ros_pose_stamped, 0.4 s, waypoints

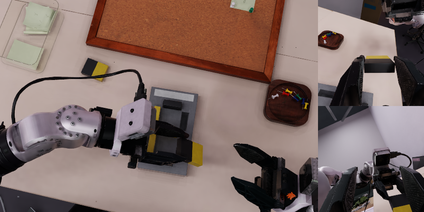R 230 -136 244, 20 84 50, 92 2 -40, 51. L 246 -49 180, 9 -96 -26, -95 -15 25, 35. Camera 143 -37 844, 23 5 -97, 23 -97 0
right_pose: {position: {x: 0.2296, y: -0.1356, z: 0.2444}, orientation: {x: -0.454, y: -0.207, z: -0.532, w: 0.685}}
right_gripper: {position: 0.0508}
left_pose: {position: {x: 0.2459, y: -0.0487, z: 0.1805}, orientation: {x: 0.652, y: -0.454, z: 0.390, w: 0.466}}
left_gripper: {position: 0.0351}

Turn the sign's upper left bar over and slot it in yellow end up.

right_pose: {position: {x: 0.2295, y: -0.1256, z: 0.2447}, orientation: {x: -0.450, y: -0.209, z: -0.532, w: 0.686}}
right_gripper: {position: 0.0523}
left_pose: {position: {x: 0.2383, y: -0.0455, z: 0.2174}, orientation: {x: 0.572, y: -0.352, z: 0.475, w: 0.568}}
left_gripper: {position: 0.0243}
